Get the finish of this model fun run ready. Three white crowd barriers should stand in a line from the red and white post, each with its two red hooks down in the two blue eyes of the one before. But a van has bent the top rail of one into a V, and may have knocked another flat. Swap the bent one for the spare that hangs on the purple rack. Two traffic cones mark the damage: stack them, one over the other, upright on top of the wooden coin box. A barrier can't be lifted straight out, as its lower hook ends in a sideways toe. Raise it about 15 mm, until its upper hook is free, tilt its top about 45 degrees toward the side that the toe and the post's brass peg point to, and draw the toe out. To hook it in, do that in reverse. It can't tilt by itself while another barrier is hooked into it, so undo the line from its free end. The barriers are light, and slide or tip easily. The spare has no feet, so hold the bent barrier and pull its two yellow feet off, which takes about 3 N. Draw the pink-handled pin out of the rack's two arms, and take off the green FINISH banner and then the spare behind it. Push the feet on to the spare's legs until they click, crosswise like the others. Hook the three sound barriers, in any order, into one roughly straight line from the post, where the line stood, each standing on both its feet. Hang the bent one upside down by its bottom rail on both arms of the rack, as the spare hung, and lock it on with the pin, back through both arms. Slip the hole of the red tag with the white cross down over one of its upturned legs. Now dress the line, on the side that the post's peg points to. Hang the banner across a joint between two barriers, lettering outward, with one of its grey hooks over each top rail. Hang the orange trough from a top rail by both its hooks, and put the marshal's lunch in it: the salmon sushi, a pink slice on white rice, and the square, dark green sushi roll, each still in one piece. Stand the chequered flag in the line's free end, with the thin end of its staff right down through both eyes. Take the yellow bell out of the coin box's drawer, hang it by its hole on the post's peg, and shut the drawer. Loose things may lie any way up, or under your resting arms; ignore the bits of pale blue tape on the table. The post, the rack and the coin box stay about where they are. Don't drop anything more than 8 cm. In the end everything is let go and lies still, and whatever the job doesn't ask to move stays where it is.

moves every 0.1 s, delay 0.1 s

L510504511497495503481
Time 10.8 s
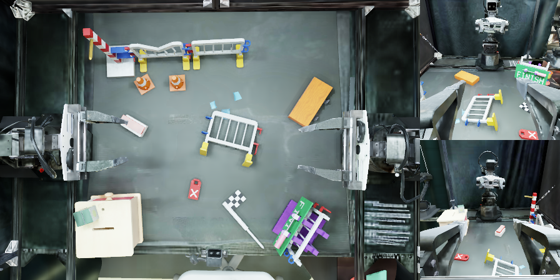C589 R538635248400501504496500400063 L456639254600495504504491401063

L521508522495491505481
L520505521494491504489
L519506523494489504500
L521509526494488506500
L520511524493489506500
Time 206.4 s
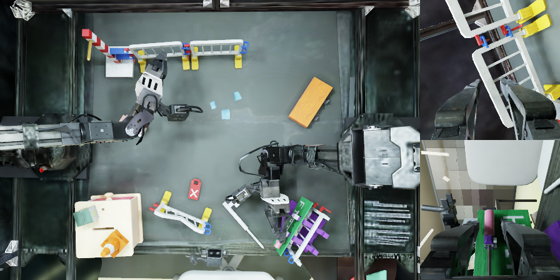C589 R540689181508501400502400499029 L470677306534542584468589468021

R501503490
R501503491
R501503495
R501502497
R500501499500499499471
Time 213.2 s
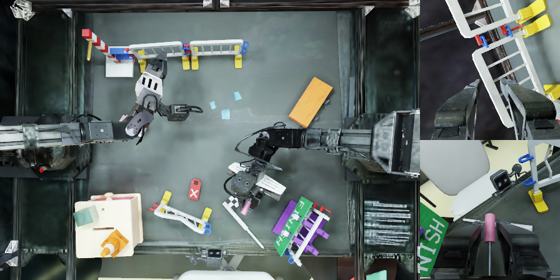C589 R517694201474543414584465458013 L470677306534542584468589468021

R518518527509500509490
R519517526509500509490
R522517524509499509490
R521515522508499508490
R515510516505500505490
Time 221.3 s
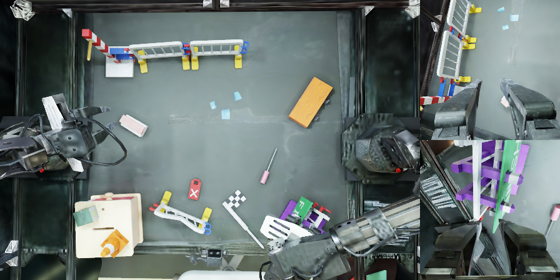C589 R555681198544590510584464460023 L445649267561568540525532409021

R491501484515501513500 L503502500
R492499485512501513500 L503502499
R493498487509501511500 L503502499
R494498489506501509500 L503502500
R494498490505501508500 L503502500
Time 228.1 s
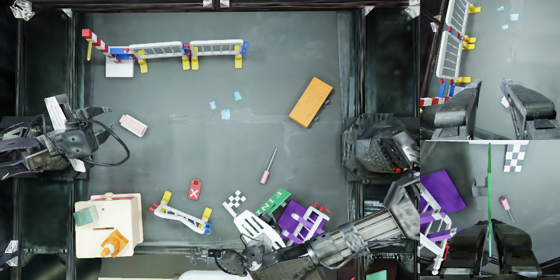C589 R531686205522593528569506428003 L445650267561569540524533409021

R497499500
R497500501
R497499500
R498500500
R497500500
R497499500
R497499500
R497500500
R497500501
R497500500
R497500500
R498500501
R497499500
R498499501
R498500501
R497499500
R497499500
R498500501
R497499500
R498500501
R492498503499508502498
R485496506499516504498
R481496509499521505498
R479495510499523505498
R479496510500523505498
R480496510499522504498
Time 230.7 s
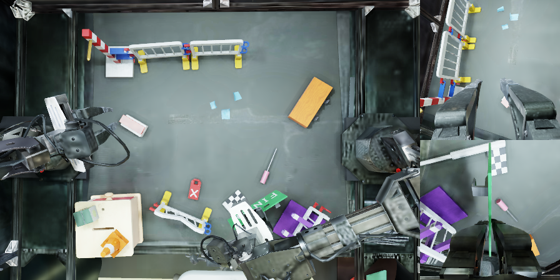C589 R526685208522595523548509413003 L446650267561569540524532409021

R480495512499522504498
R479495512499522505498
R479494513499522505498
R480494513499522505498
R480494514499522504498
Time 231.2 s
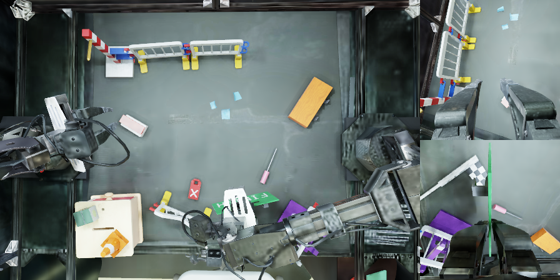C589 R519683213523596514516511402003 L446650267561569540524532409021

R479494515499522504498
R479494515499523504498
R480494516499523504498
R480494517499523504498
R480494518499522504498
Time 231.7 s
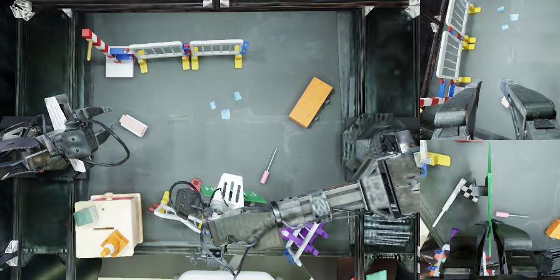C589 R512680219521598506481510402003 L446650267561569540524532409021

R480493519499522504498
R481493519499522504498
R482493519499522504498
R481492520499522504498
R482492522499523503498
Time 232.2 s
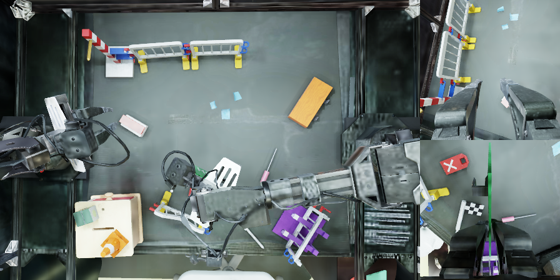C589 R505678226518598499449508415003 L446650267561569540524532409022

R482492522499523503498
R483493523499523503498
R483493524499522504498
R484493524498522504498
R484494525498522503498
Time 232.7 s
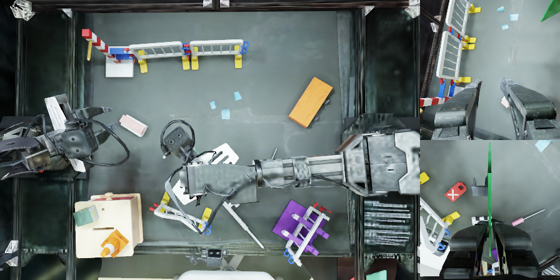C589 R499676234513599493422505437003 L446650267561569540524532409022

R484495526498523503498
R485495526499523503498
R485496526499522503498
R484497526498522503498
R485497527498522503498
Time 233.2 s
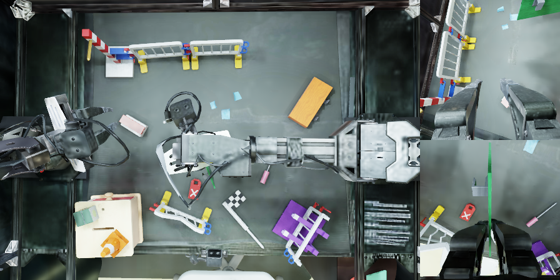C589 R494675243507599487406502467003 L446650267561569540524532409022

R486498528498523503498
R487498529498523503498
R487498529498522503498
R488498531498522503498
R489498531498522503498
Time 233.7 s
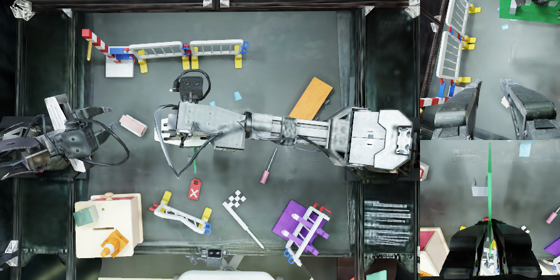C589 R490676253500599483400500501003 L446650267561569540524532409022

R489499531498523503498
R489497532498523503498
R490497532497522503498
R491496532497522503498
R492497533497522503498
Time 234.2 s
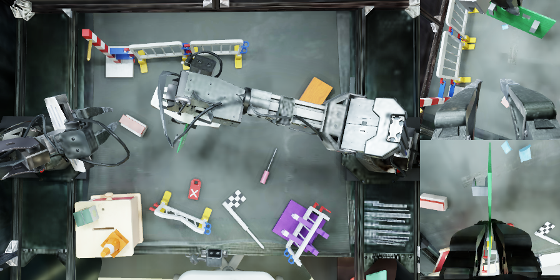C589 R486676264492598481406499535003 L446650267561569540524532409022

R492497534497522503498
R494497534497522503498
R494496534497523503498
R495496535497523503498
R496496535497522503498
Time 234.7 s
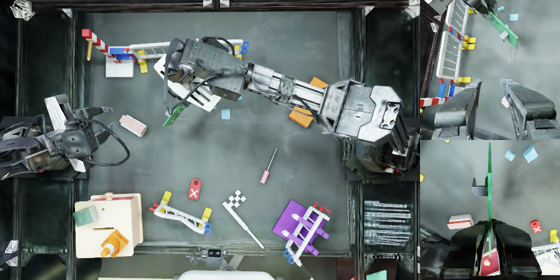C589 R483676275483597480424500565003 L446650267561569540524532409022

R497497536496522503498
R497496536496522503498
R498496536496522503498
R499496536496522503498
R500495536496522503498
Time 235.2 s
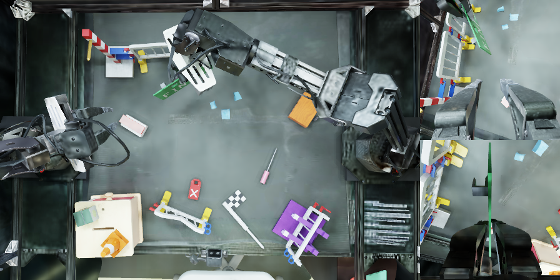C589 R481677288474595481450504587003 L446650267561569540524532409022

R501495537496522503498
R502495535496520503498
R502495531496518503498
R502496526497515502498
R501496517499509502498
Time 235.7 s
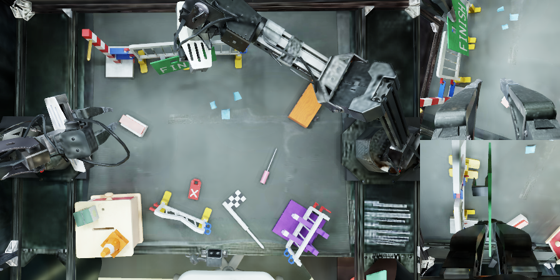C589 R481676300468593484479509597003 L446650267561569540524532409022

R500495514499507502498
R500495513499507502498
R502495514498507502498
R503495515499507502498
R502495516499507502498
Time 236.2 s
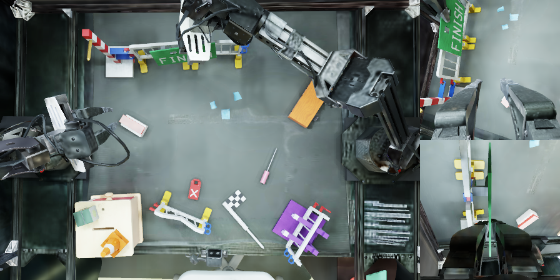C589 R481676304465592485489512599003 L446650267561569540524532409022

R502496514499507502498
R502495510499504502498
R501495507
R501496504
R501498501
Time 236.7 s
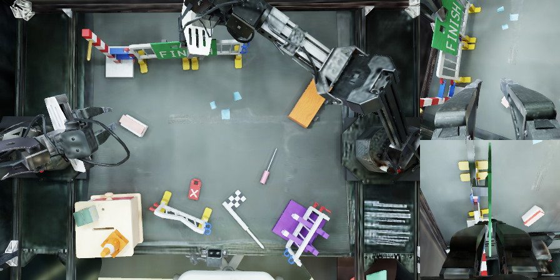C589 R481676307463592486494513599003 L446650267561569540524532409022

R501497502
R501496501
R501492501
R501492501
R502494502
R502492502
R502493502
R501492502
R501492502
R501493501
R501492502
R501492502
R501492502
R501492502
R501492502
R501491502
R501492502
R501492502
R502493502
R501492502
R501492502
R501492502
R501492501
R501492502
R501493501
R502497506
R502502510501502502498
R502501510
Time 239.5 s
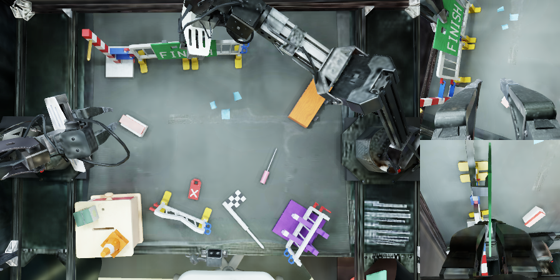C589 R481678307463592486495513599003 L446650267561569540524532409022

R503497509
R503494507501501502498
R503498506
R504502506
R504501506
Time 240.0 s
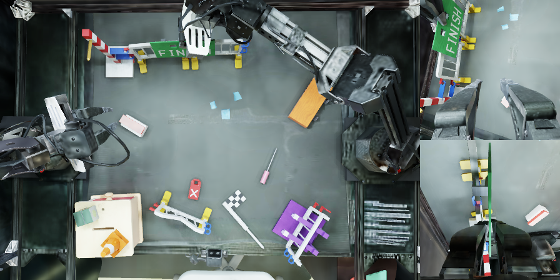C589 R480679308461591487496513599003 L446650267561569540524532409022

R504503504
R503506501500500500498
R502508501
R502508500
R502508500
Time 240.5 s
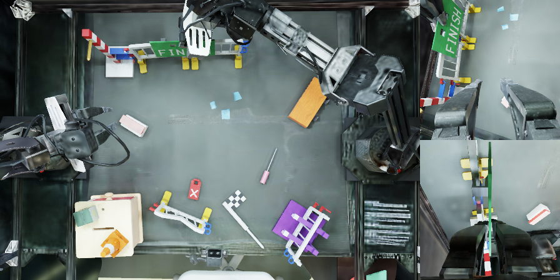C589 R480679309459590488496512599003 L446650267561569540524532409022

R503507501
R503510503
R503511504
R503511504
R502511502
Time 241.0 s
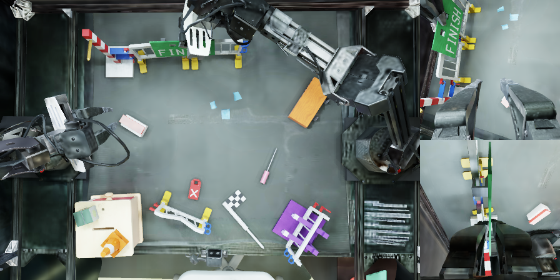C589 R480679309459590488496511599003 L446650267561569540524532409022

R502511502
R503511502
R503511503
R503511502
R503511502
R503511502
R503510502
R502504503
R502499504500500499498
R502498504
R501495502
R501493501
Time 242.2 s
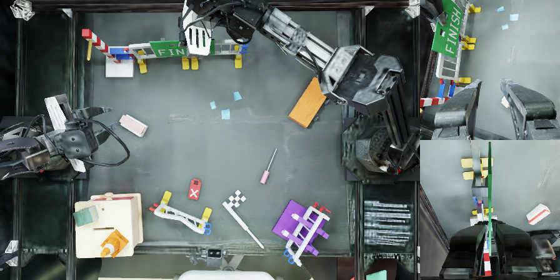C589 R480679309459591487495512599003 L446650267561569540524532409022

R500492498
R499489498500500500498
R498487497
R498490498
R498494498
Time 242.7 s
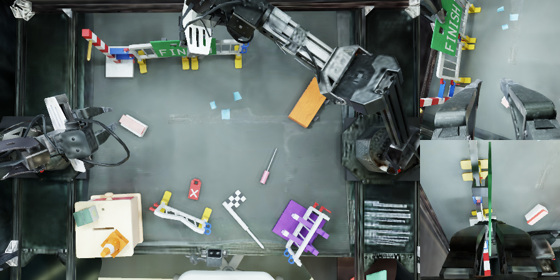C589 R481677308461591487496512599003 L446650267561569540524532409022

R500495501
R501496503
R500495502
R501495502
R501495502
R501495502
R501495502
R501495502
R500495501
R500495501
R500495501
R500495501
R500497501
R500496501
R501495501
R500496501
R500496501
R500495501
R500496501
R500497501
R500496500
R501496501
R501496501
R500496500
R500496500
R500495500
R500496500
R501501506
R500505509
R502506509500501500498
R503508507
R503509505
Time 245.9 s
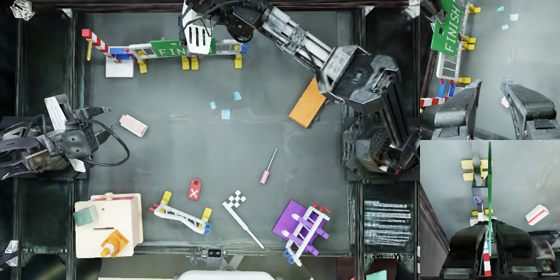C589 R481678309461591487496512599003 L446650267561569540524533409022

R503511503
R502506503
R502503501
R501502499500499501498
R500502498
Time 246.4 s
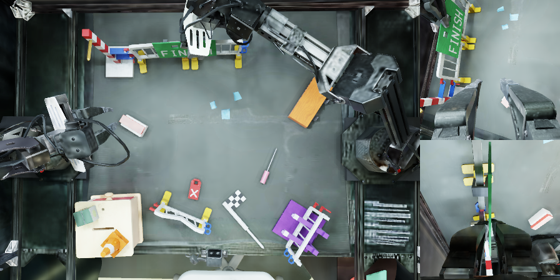C589 R481683309462591487496513599003 L446650267561569540524533409022

R500501498
R501501498
R502501498
R501500502
R501501503
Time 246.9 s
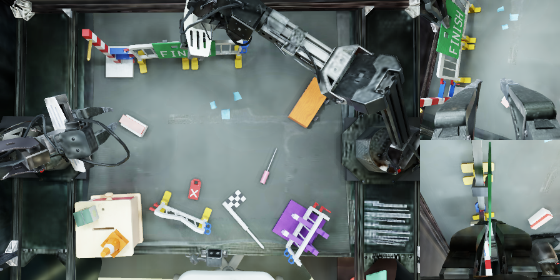C589 R481683309460591487496512599003 L446650267561569540524533409022

R500500503
R500501502
R500501502
R500501502
R500501502
R500501502
R500501502
R500500502
R500501502
R500501502
R500500502
R500501502
R500501503
hold
R500500502
R500501502
hold
R500501502
R500501502
R500501502
R500501502
R500500502
R500501502
R500500502
R500501502
R500501501500500501515 L510500489498502504510
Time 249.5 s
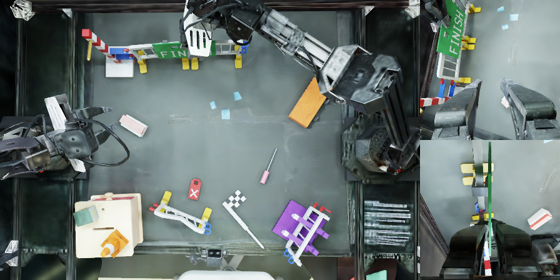C589 R481683309461591487495513599003 L446650267561569540524533409022

R500502502500500500515 L520499477497505508510
R501501502500501500511 L520499477497505508506
R504492503 L521501472497506509500
R507483505501501501500 L522503469496507511500
R508477506 L523504467496508511500
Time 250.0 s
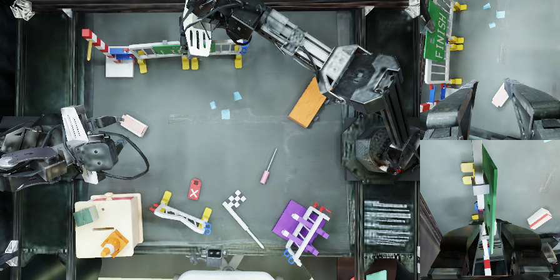C589 R481683309461591486495513599016 L453651259554577534516531406031

R508473506 L523506466496508511500
R508472506 L522507464496508511500
R508471505 L522507464495507510500
R505478504 L520508463495507510500
R503484503 L519510462495508510500
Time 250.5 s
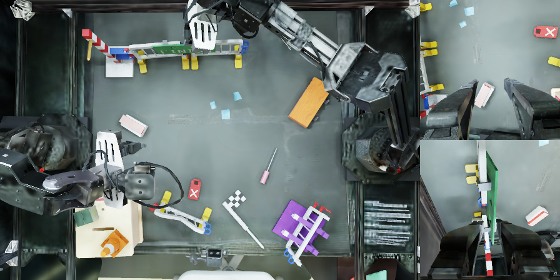C589 R484676311461591486495513599016 L463655245542587525500527404031

R502489502 L518510462495508510500
R501491501 L517510462495508510500
R501495500500501501500 L515511462495508510500
R501498499 L514511461495508509500
R501498499 L512512461495508509500
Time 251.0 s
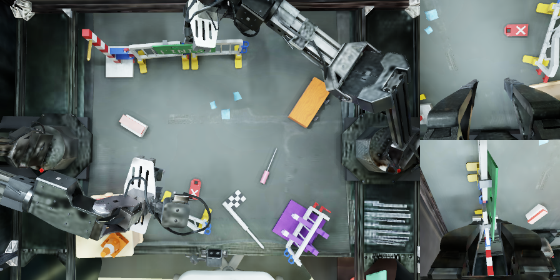C589 R484675311460591487495512599016 L472663230528595515485520403031

R501497499 L512514460495508509500
R502498499 L511514461495508509500
R501497499 L509514461495508508500
R502497499 L507513464495507507500
R501496499 L506510468495506506500
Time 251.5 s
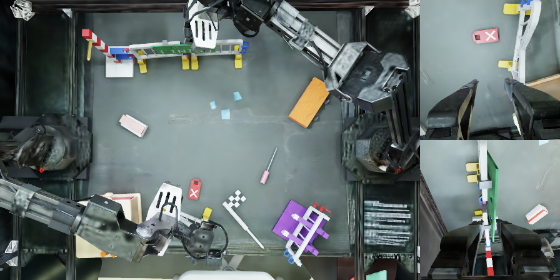C589 R484675311460591487495512599016 L477673214513599508473511404031

R502496499 L504506474496505505500
R501496499 L503503478496504504500
R501496499 L501501481497504502500
R502496499 L501500484497504501500
R502496499 L500498486497504501500
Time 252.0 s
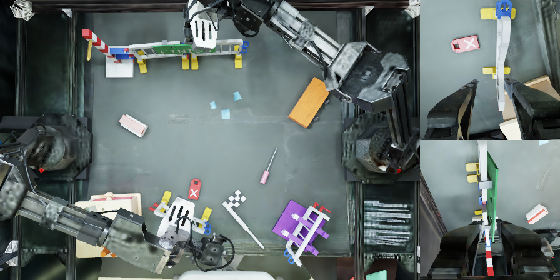C589 R484675311460591487495512599016 L479679205505600504467505406031

R501496499 L500497487497503501500
R501496499 L501495488497502500500
R501496499 L500496488497502500500
R501496499 L500495490498502500500
R501496499 L499493493
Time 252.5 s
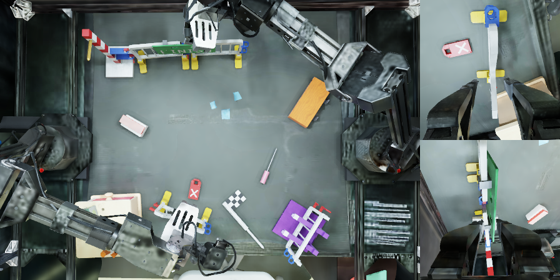C589 R484675311460591487495512599016 L480682202501600502465502406031

R502496499 L499491494498502498500
R502496499 L498491497
R502496499 L498492498499501499500
R502497500 L497492499
R502495500 L497492499
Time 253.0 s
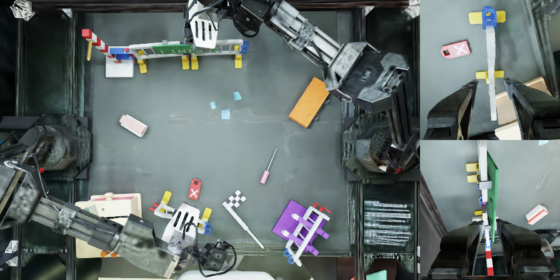C589 R484675311460591487495512599016 L480682201501600502464502407031

R501495499 L498492498
R501495499 L498492498
R502496500 L498492498
R502495500 L499492497498501498500
R502496500 L499494498
R501495499 L499495498
R501495499 L499497499
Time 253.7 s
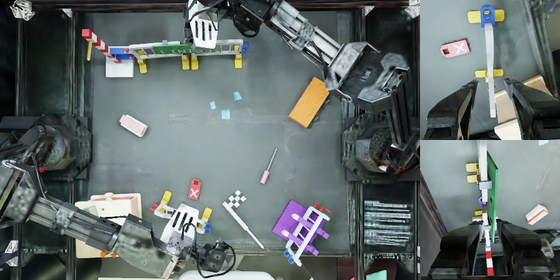C589 R484675311460591487495512599016 L480681201501600502463502407031

R502496499 L499497499
R501495499 L499497499
R502496499 L499497499
R501495499 L499497500
R501495499 L499497499
R502496499 L499497499
R502496499 L499497499
R501495499 L499497499
R502495500 L499497499
R501495499 L499497499
R501495499 L499497500
R502496499 L498497499
R501496499 L499497499
R502495499 L499497499
R501495499 L499497499
R501495499 L499497499
R513487494500494501516 L498507500
R525480489501488501516 L497517500
R524479491501489502508 L496517500
R527481488501488502500 L497517500
